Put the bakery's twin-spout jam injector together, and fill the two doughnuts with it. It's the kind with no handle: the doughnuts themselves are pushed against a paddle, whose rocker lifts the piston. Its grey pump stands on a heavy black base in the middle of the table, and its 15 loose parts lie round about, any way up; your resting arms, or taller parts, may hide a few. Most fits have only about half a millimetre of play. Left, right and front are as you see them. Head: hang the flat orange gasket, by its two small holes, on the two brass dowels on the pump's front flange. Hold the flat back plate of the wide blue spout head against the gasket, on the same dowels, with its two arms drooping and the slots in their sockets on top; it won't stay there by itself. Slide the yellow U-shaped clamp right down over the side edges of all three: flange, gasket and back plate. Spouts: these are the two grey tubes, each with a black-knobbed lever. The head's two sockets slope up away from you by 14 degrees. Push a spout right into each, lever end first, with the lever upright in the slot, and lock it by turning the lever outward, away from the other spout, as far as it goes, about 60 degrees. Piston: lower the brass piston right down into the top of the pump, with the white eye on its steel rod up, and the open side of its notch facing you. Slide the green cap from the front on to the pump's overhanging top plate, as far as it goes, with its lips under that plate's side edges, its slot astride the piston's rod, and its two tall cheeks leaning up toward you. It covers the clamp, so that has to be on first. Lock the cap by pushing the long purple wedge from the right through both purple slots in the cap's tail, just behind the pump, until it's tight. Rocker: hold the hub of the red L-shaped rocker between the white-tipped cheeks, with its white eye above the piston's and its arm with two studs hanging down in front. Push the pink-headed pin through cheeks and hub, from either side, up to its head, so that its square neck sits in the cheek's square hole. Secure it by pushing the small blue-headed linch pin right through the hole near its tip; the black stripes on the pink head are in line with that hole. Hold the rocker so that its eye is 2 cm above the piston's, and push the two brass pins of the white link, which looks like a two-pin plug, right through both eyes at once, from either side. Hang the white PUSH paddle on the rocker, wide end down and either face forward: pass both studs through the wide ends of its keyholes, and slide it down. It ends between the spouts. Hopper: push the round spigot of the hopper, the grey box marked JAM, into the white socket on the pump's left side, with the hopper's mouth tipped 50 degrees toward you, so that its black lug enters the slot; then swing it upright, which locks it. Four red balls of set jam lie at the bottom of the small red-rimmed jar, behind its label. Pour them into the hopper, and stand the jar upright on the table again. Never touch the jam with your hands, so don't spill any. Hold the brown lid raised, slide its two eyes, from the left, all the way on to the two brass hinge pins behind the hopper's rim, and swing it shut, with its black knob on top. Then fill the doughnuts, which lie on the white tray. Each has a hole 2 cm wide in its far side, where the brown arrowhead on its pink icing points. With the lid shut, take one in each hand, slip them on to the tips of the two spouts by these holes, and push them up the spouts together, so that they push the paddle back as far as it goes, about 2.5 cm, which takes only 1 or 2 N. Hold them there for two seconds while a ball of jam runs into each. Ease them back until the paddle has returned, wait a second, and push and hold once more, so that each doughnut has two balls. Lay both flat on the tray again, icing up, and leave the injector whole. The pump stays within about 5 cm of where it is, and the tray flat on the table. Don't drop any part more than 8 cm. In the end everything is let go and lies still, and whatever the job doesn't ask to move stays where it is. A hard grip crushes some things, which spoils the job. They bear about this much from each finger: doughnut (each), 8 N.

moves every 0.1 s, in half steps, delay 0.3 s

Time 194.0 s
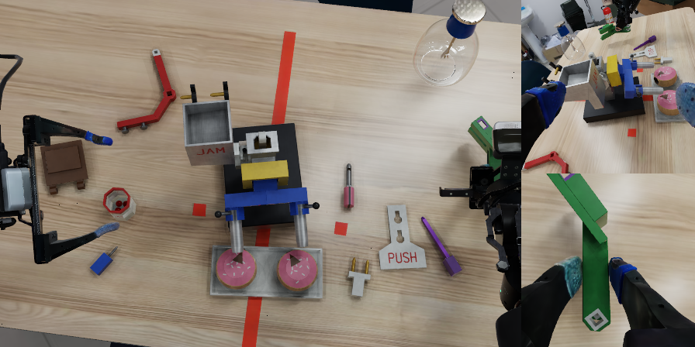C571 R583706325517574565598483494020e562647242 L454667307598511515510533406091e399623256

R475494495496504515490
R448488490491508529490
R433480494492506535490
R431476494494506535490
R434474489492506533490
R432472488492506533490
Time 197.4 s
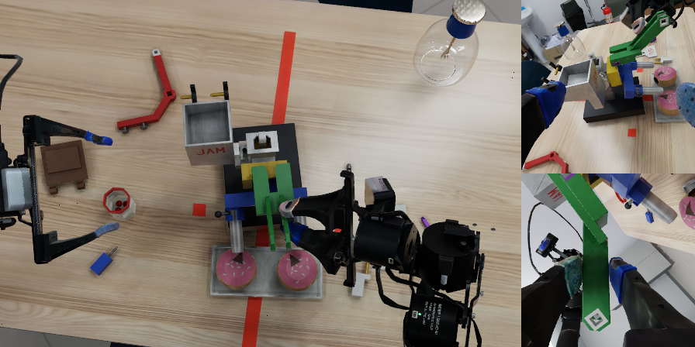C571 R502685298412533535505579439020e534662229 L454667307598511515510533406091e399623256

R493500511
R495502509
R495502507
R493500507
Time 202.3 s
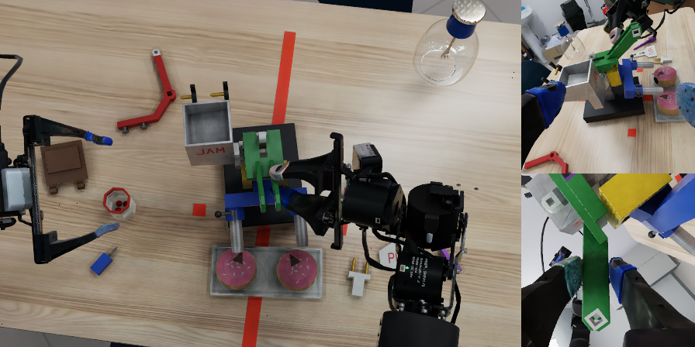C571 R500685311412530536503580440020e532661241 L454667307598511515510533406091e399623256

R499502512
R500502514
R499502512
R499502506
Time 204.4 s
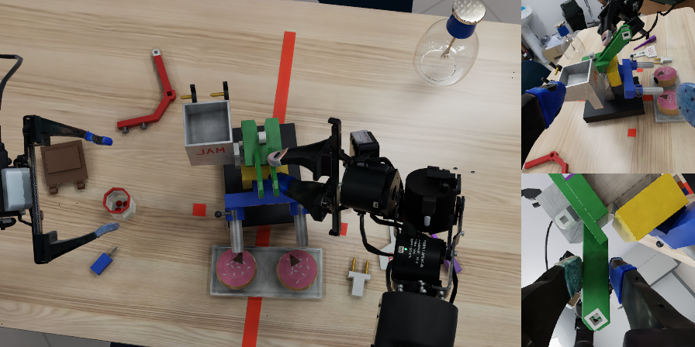C571 R499685315411530535503580439020e532660246 L454667307598511515510533406091e399623256

hold
hold
R502498498
hold
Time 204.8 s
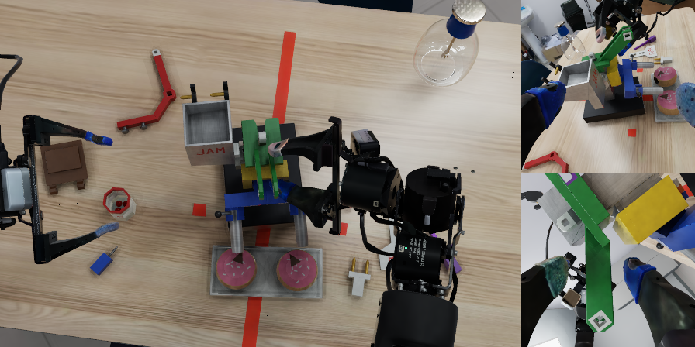C571 R499685315411530536503580439045e532660246 L454667307598511515510533406091e399623256

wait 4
R523492491500500500494
R545484485500500500494
R553496490507500489500
R546510497512498479500
R542520495517494470500
R543526493518492466500
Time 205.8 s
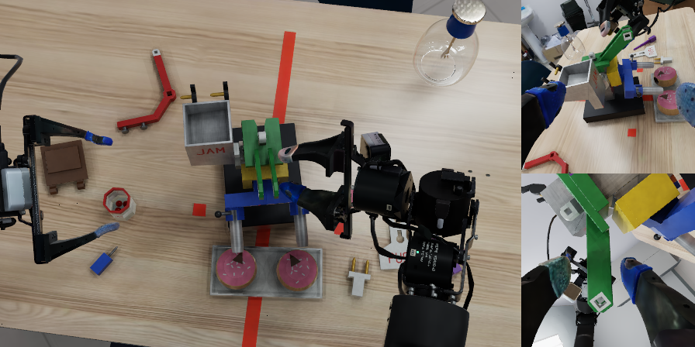C571 R504683313411530535504580440040e535660244 L454667307598511515510533406091e399623256

R543528487518488466500
R545528485518486466500
R546530483518486466500
R546530481518486468500
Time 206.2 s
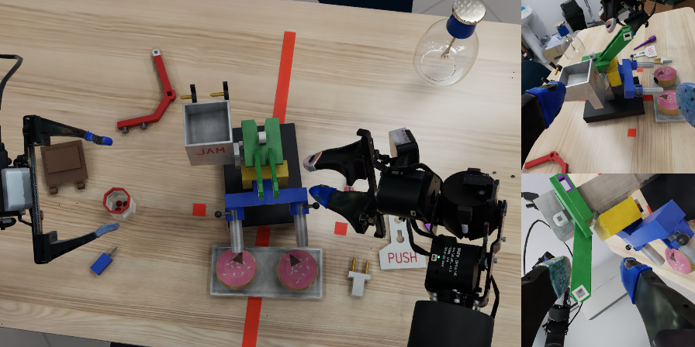C571 R513686312417543535522584450039e540659243 L454667307598511515510533406091e399623256

R548532478518484468500
R550532478516482468500
R548532478516482468500
R548532480516484468500
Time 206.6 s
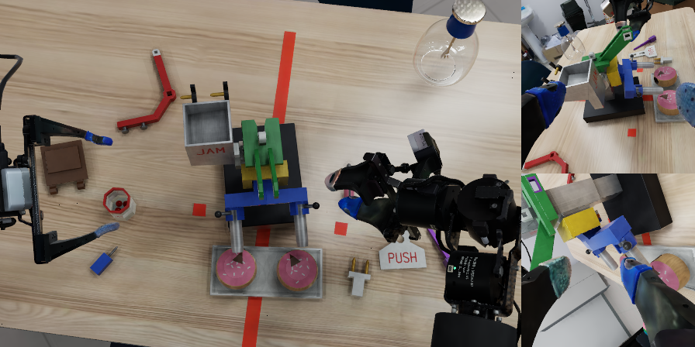C571 R522691309425557533546581464039e545658240 L454667307598511515510533406091e399623256

R550530478516482468500e537482474
R550528478516482468500e541480473
R552528476516480468500
R550530476517480470500
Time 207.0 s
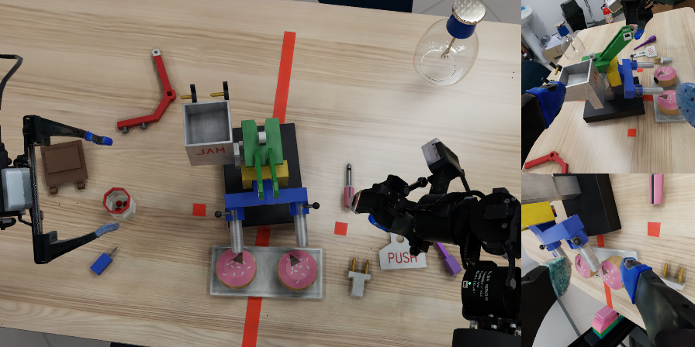C571 R532697305435569532567572481039e550656235 L454667307598511515510533406091e399623256

R552528478515480470500
R552526476515480470500
R554522478515478470500
R556524475515478470500
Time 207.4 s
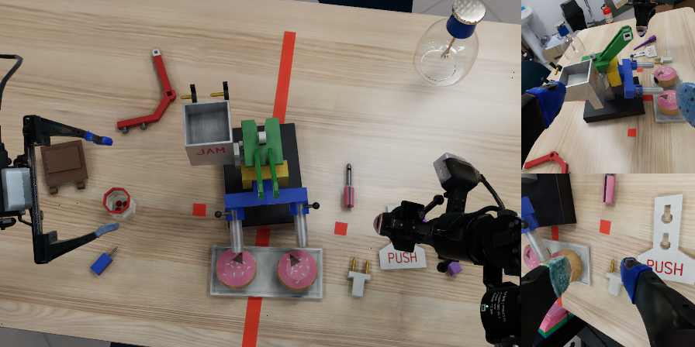C571 R542702301447578533583556499039e556653230 L454667307598511515510533406091e399623256

R558522477515478470500
R555522474513478470500
R558522475513478472500
R555522474511478475500e528468481
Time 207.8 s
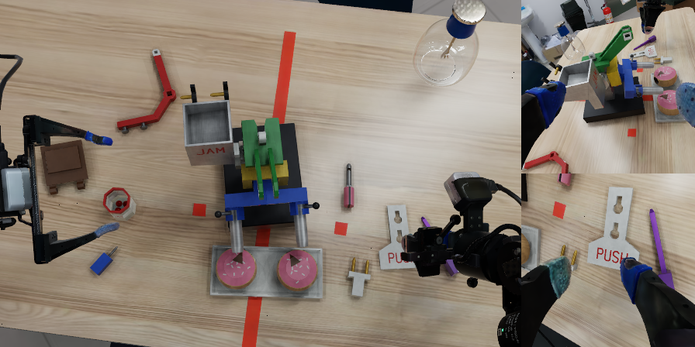C571 R552706297460585535592536517039e560650225 L454667307598511515510533406091e399623256

R536516480506488483500e527472489
R530520476502490486500
R528522481504488485500
R528524477502488486500
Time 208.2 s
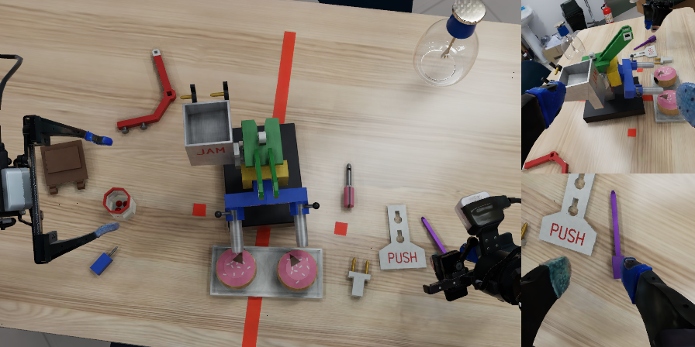C571 R562709293471588539593516533039e564646221 L454667307598511515510533406091e399623256

R524518481501492490500
R511518491500496496500e513486509
R504518500e512490515
R502514504
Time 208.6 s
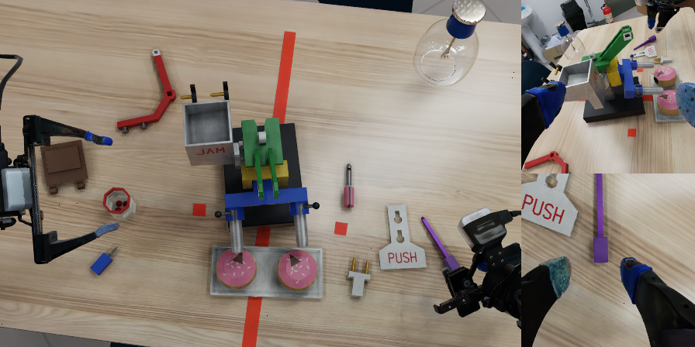C571 R566712290477589540591505541039e566643220 L454667307598511515510533406091e399623256

R503512506
R501514506
R498510504
R498508502e507494509
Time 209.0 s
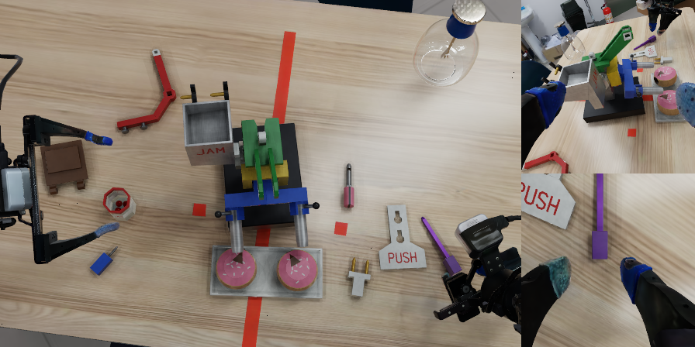C571 R567715289477589539590504543039e567642222 L454667307598511515510533406091e399623256

R500506504e509492511
R504506502
R508502503
R504502500
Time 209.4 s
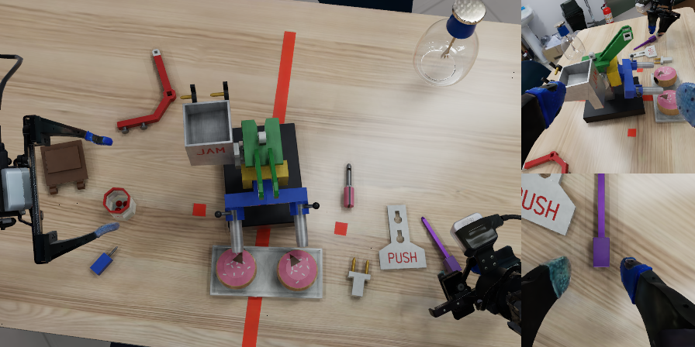C571 R566717290477589539590505543039e567643223 L454667307598511515510533406091e399623256

hold
hold
hold
R502508504
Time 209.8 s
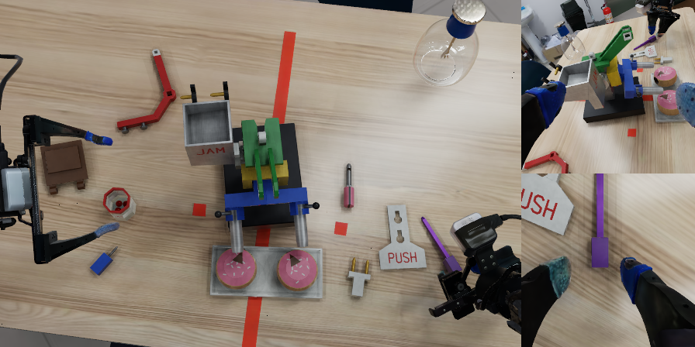C571 R566718290477589539590505543039e567642224 L454667307598511515510533406091e399623256

R503514506
R503512506
R494510503
R496506502
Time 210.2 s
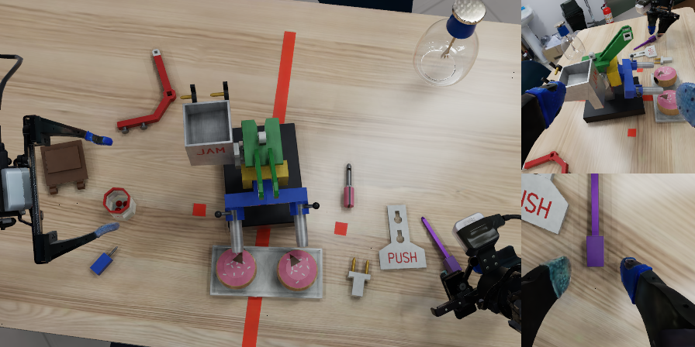C571 R568718291478589539591504542039e567642224 L454667307598511515510533406091e399623256

R496504502e507494511
R496502500500498502460e507492509
R500500498498498500460
R506500499500500498475
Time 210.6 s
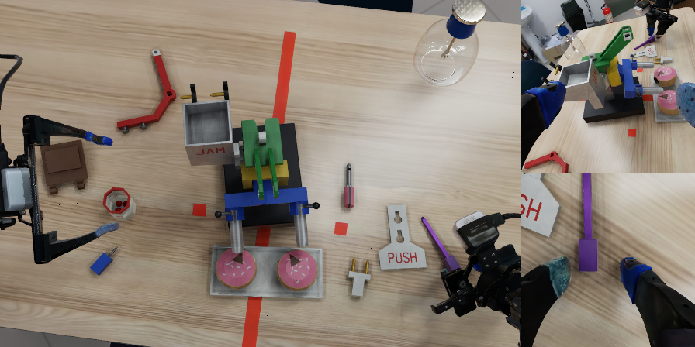C571 R567720291478589539591504542039e567643226 L454667307598511515510533406091e399623256

R502500502500500500486
R500500500500498500487
R500500500500500500487
R500482500
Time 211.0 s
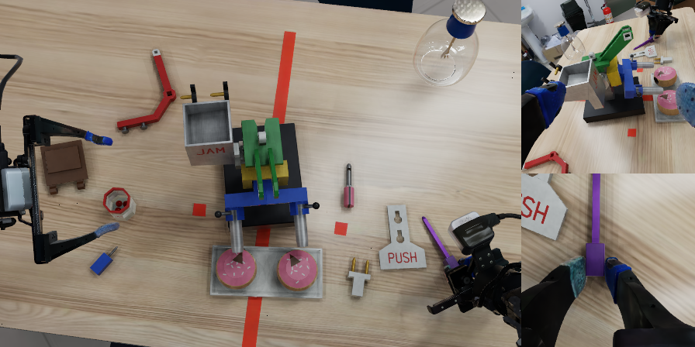C571 R566720291477589539590505542014e567643226 L454667307598511515510533406091e399623256

R502464500
R504452502
R500452504
R498470502
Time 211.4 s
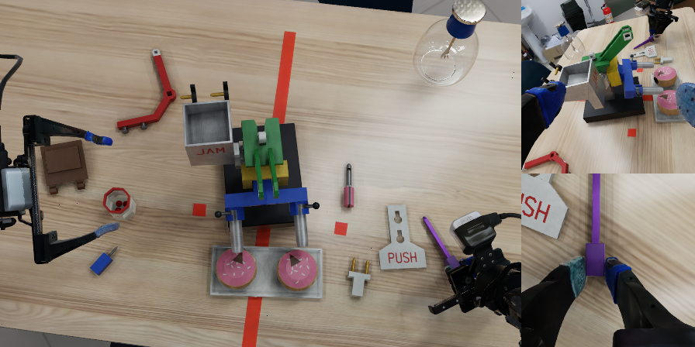C571 R567719291477589538590505542013e568642226 L454667307598511515510533406091e399623256

R496488502
hold
hold
hold
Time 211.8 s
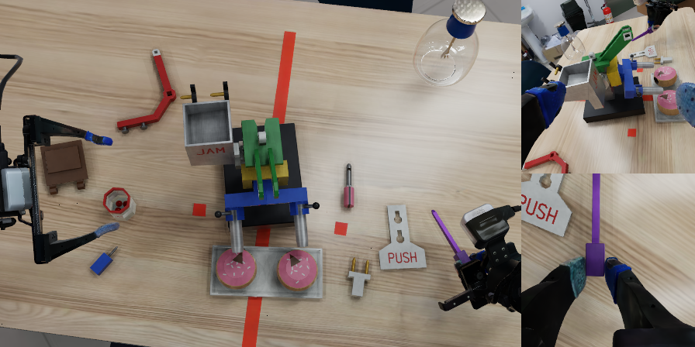C571 R567712291477589539590505543013e571637224 L454667307598511515510533406091e399623256

R490500519511492493490
R484502536525486487490
R475500545531482488490
R467502542529480491490
R471498542531480488490
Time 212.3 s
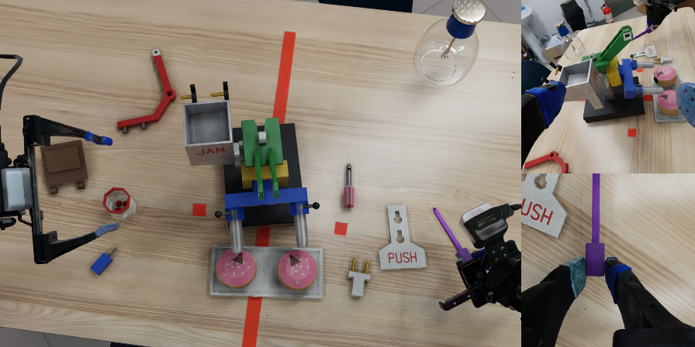C571 R568711294481588543589498545013e571638224 L454667307598511515510533406091e399623256

R473496541531482488490
R474498537529482489490
R474498537529482489490
R476496535529482487490
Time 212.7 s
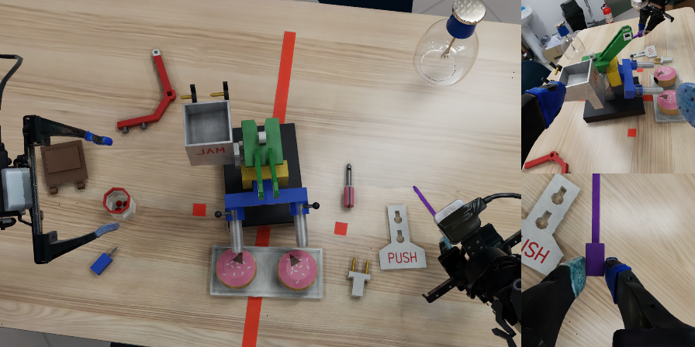C571 R562710302481578559581478555013e569641224 L454667307598511515510533406091e399623256

R474494535529482487490
R472492535529482489490
R472492533531482488490
R473492531529482487490
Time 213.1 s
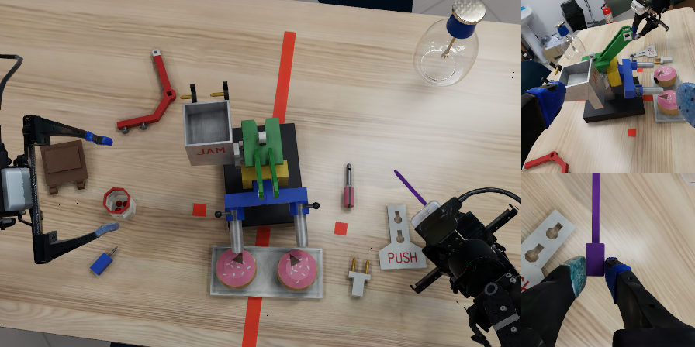C571 R557708309479566572570459558013e566644226 L454667307598511515510533406091e399623256

R473492529528482485490
R471486531528480485490
R471488529527480487490
R471484529529480487490
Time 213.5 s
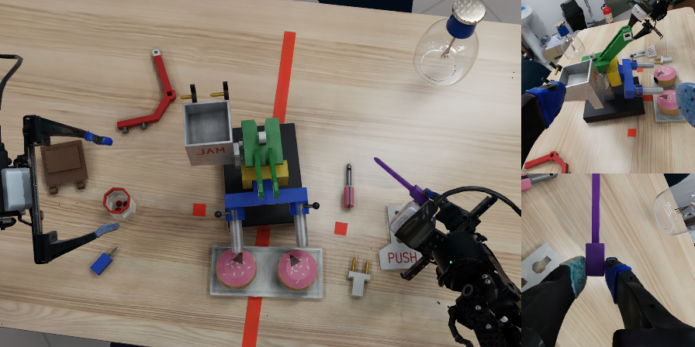C571 R551705315475551582558440555013e563647229 L454667307598511515510533406091e399623256

R469486528528480485490
R467484526528480485490
R467482526527480487490
R469480526526480485490
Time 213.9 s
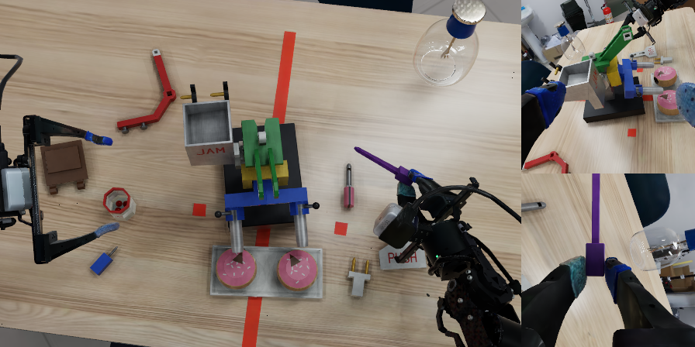C571 R545702320467536587543423548013e560650234 L454667307598511515510533406091e399623256

R469476528528482485490
R465474526528480485490
R465476524526480483490
R464474522526480483490
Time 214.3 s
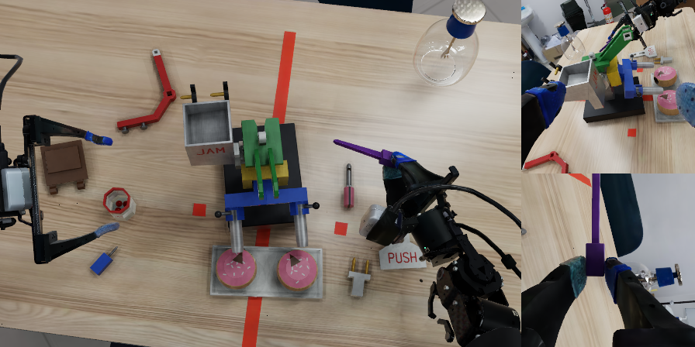C571 R538697324458522588528411535013e556652239 L454667307598511515510533406091e399623256

R462472522526480485490
R462472520526480485490
R464472518528480483490
R473482511518486486490
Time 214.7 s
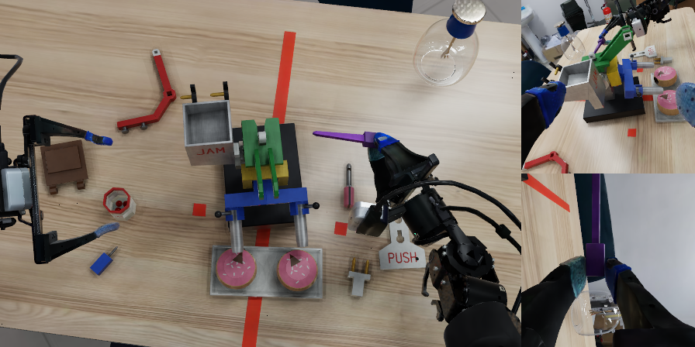C571 R531692328448509585514403519013e552653246 L454667307598511515510533406091e399623256

R483492506509492491490
R484496502507494495490e477508507
R487494506508496497490e470510505
R493494505506500501490
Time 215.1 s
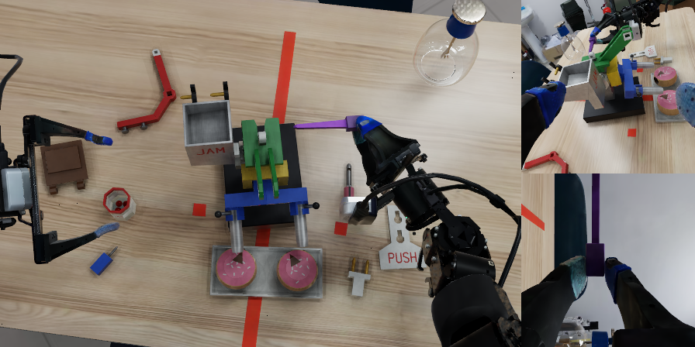C571 R525687331439502579502400504013e548652253 L454667307598511515510533406091e399623256

R498496502504500500490
R494500501
R492500501502498500490
R492500499
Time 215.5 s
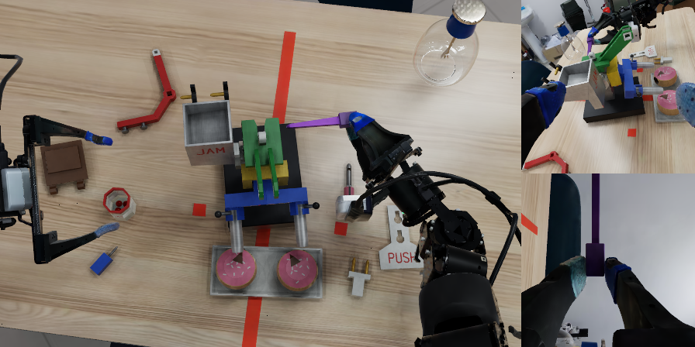C571 R523686332437500577499400499013e545653254 L454667307598511515510533406091e399623256

hold
R496504496
R496504496
R496504496
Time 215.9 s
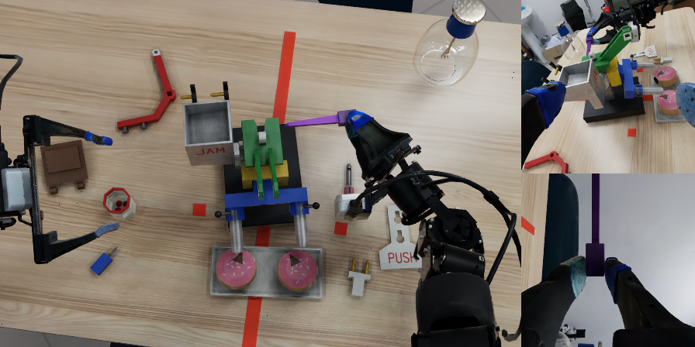C571 R523685332437499577498400498013e544654254 L454667307598511515510533406091e399623256

hold
hold
hold
hold
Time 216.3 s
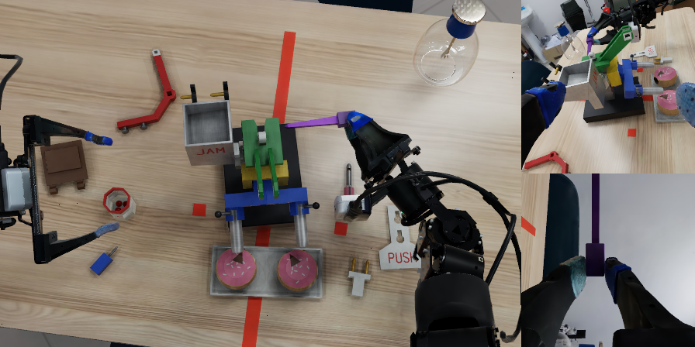C571 R522686332436499577499400498013e543654254 L454667307598511515510533406091e399623256

R498502498
R496502498
R496500498498500502490
R496498498
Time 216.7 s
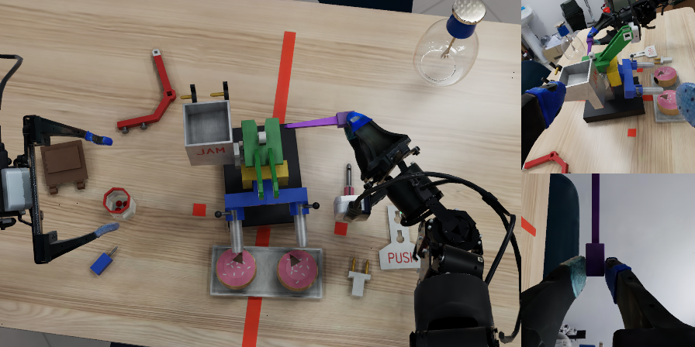C571 R522686332436499577499400498013e543654254 L454667307598511515510533406091e399623256

R496496500
R498498502
R496498502
R492498503
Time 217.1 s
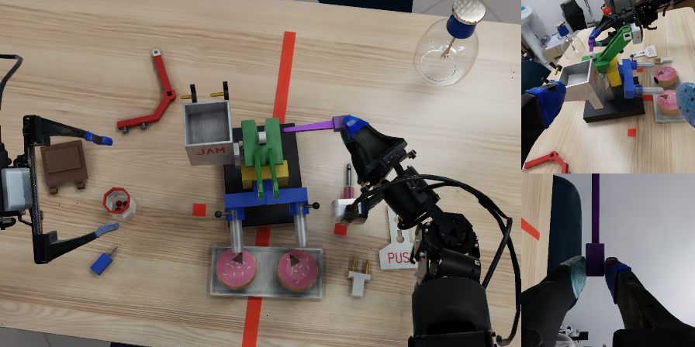C571 R521687331436500577499400499013e543655253 L454667307598511515510533406091e399623256

R490498501
R488496501
R484496500
R482496500
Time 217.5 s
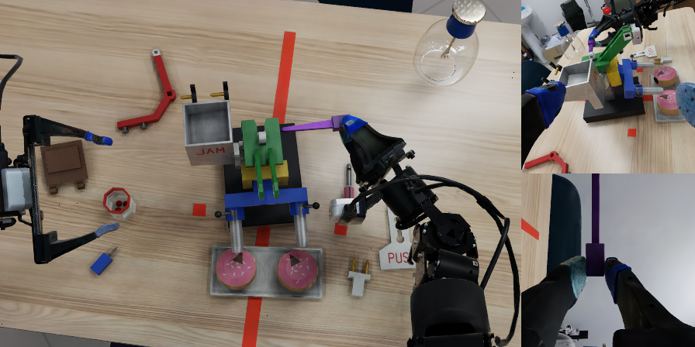C571 R521687331437499577499400499013e542655252 L454667307598511515510533406091e399623256

R484496498
R484496498
R484496500500494500490
R484496500500494500490
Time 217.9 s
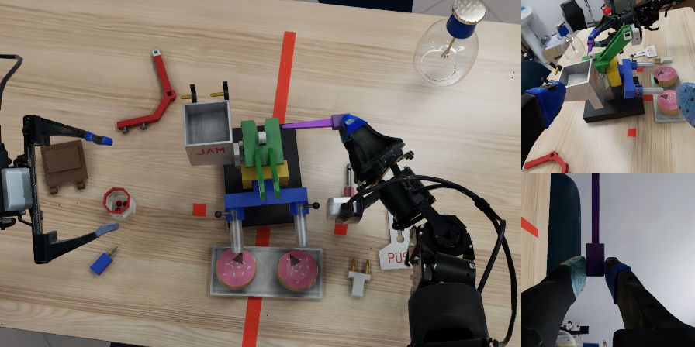C571 R520686331439499579500400499013e542656251 L454667307598511515510533406091e399623256

R484498498500494500490
R484498498502494500490
R484498498502494500490
R484500498500494500490
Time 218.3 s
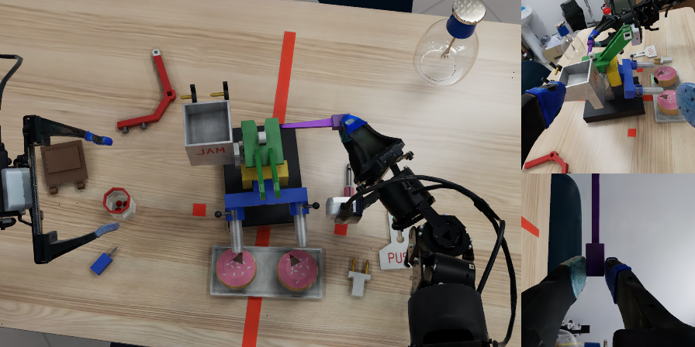C571 R520687331439500579500400500013e542656251 L454667307598511515510533406091e399623256

R485500496
R485500496
R486498498
R486498498
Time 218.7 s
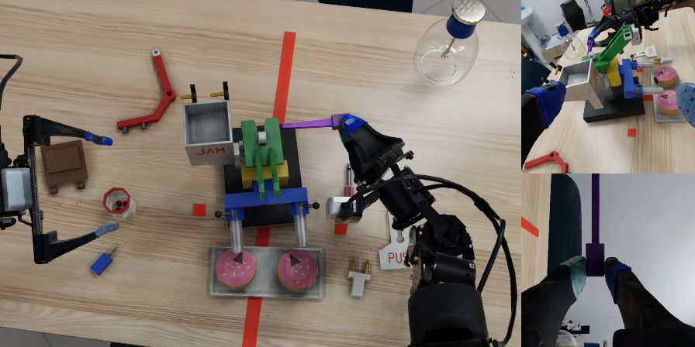C571 R520687331439500579500400500013e542655251 L454667307598511515510533406091e399623256

R486498498
R488498497500494500490
R488498499500492500490
R492498501502492500490
R494500501502494500490
R496500502
R498500502500494500490
R500500502
R502500504
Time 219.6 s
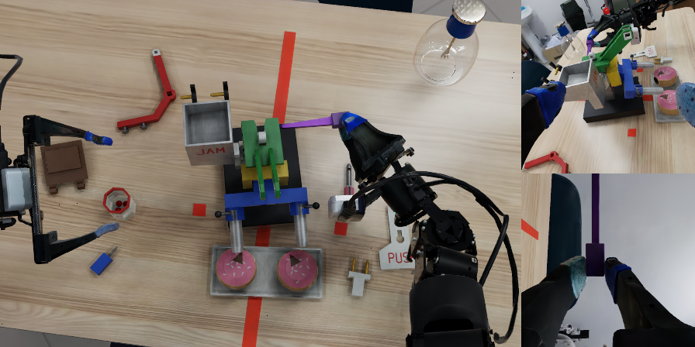C571 R520686332436500577500400499014e542654254 L454667307598511515510533406091e399623256

R502500500
R504500498
R506500495
R510498497
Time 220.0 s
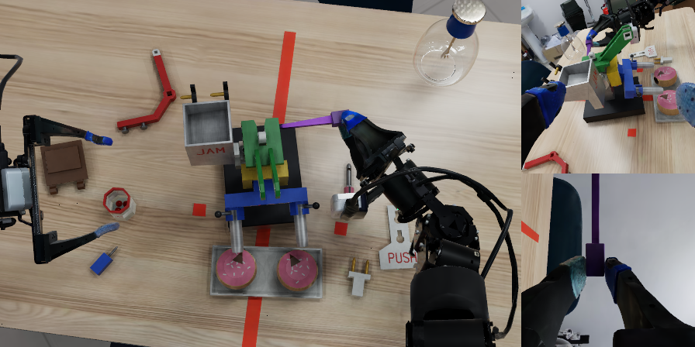C571 R520686332434500575499400500014e542653256 L454667307598511515510533406091e399623256

R522502499498506498490
R520502498498506498490
R516498502
R515496504
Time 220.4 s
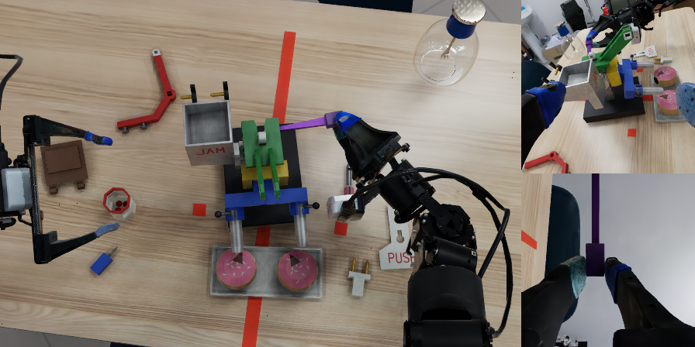C571 R518686332432499573500400499014e541654256 L454667307598511515510533406091e399623256

R513498505502504500490
R511498505
R512502503
R512502503e495496509
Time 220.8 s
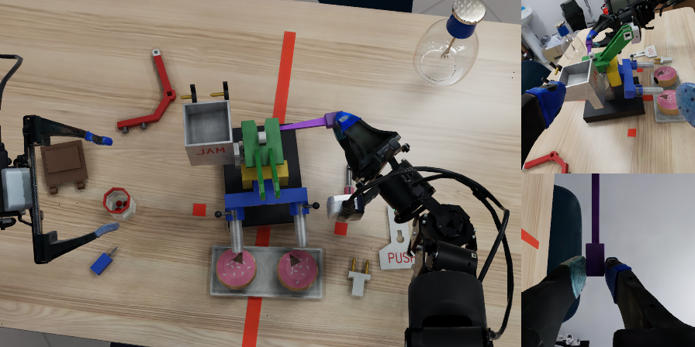C571 R518686331432500574499400500014e541654255 L454667307598511515510533406091e399623256

R514502502e495498507
R518502500e500498504
R524504499498506502490
R524504499498506500490
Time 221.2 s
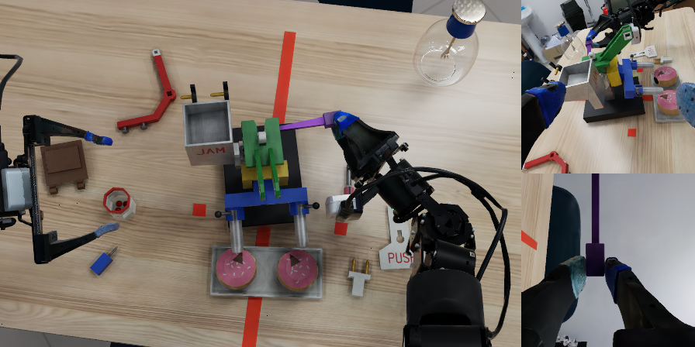C571 R518686332432500573499400499014e541654255 L454667307598511515510533406091e399623256

R524504499500506500490
R522502499500506500490
R518502500498506500490
R516502502498506500490
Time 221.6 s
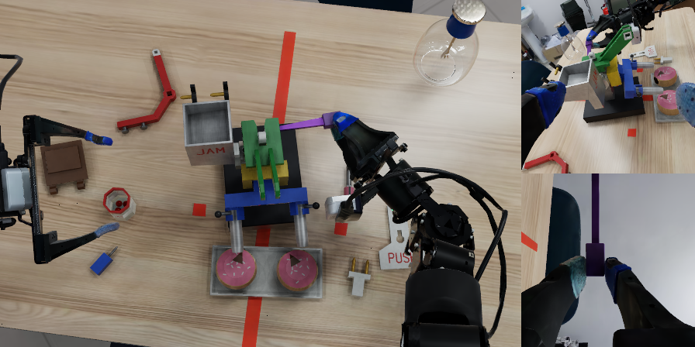C571 R517686331432500573500400499014e540654255 L454667307598511515510533406091e399623256

R514500502
R515500504
R517500504
R521500504502506500490
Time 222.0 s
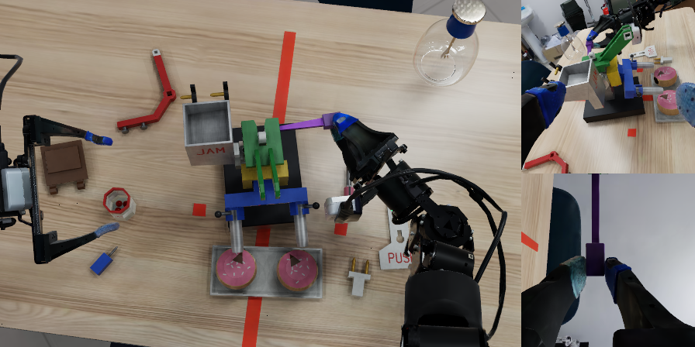C571 R517686331432500573500400499014e540655255 L454667307598511515510533406091e399623256

R521500504500506500490
R521502504498506500490
R514502502
R510500503
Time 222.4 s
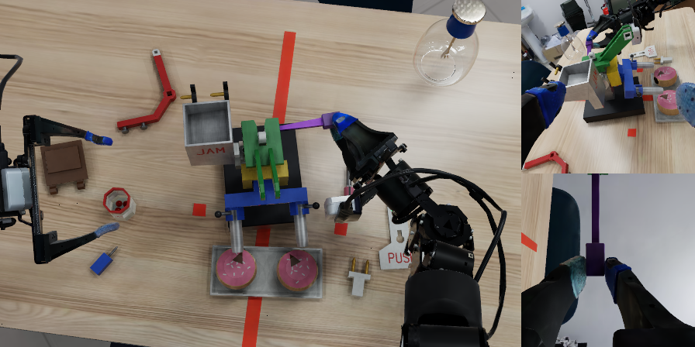C571 R517686331431500573499400499014e540655255 L454667307598511515510533406091e399623256

R510500503
R508500501
R506500501
hold
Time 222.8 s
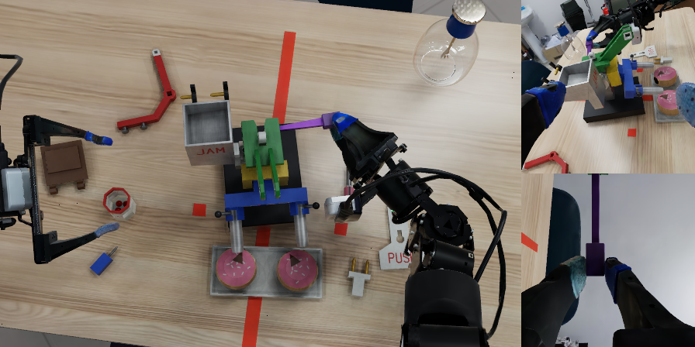C571 R517686331432500573500400499014e540654255 L454667307598511515510533406091e399623256

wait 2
R492500501
R480500498
R471500495
R473500493
